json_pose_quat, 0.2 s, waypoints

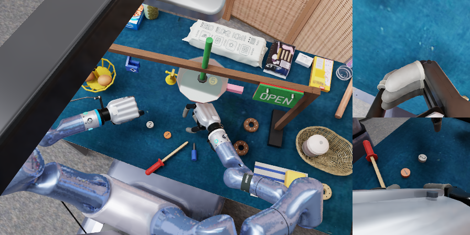R 359 -40 88, -34 66 -67, 84 53 9, 40, tips -23 77 135, -29 134 135, -29 83 76, -47 87 73, -63 88 64. L 311 171 89, 9 -2 -100, 57 -82 7, 40, tips 33 79 135, 38 138 133, 36 85 76, 53 87 71, 70 91 66. Camera 21 -129 1083, 32 13 -94, 36 -93 0
{"right": {"position": [0.359, -0.040, 0.088], "rotation": [0.333, -0.427, -0.809, -0.229], "gripper": 0.040, "thumb": [-0.023, 0.077, 0.135], "index": [-0.029, 0.134, 0.135], "middle": [-0.029, 0.083, 0.076], "ring": [-0.047, 0.087, 0.073], "little": [-0.063, 0.088, 0.064]}, "left": {"position": [0.311, 0.171, 0.089], "rotation": [0.023, 0.953, 0.298, 0.041], "gripper": 0.040, "thumb": [0.033, 0.079, 0.135], "index": [0.038, 0.138, 0.133], "middle": [0.036, 0.085, 0.076], "ring": [0.053, 0.087, 0.071], "little": [0.070, 0.091, 0.066]}}

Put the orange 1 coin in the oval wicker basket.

{"right": {"position": [0.346, -0.024, 0.079], "rotation": [0.313, -0.428, -0.824, -0.201], "gripper": 0.048}, "left": {"position": [0.309, 0.180, 0.093], "rotation": [0.022, 0.951, 0.307, 0.037], "gripper": 0.047, "thumb": [0.033, 0.080, 0.135]}}
